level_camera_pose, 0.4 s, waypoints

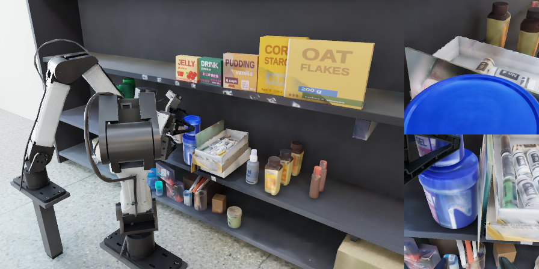R -95 416 880, 49 34 80, 85 0 -52, 27. L -34 420 1054, 98 16 -8, -8 -1 -100, 60. Camera 565, 0 40 92, 100 0 0
R476604470549534580585500448027 L492605513598516492492499400060

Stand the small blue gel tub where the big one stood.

L468608525593516533534500406019
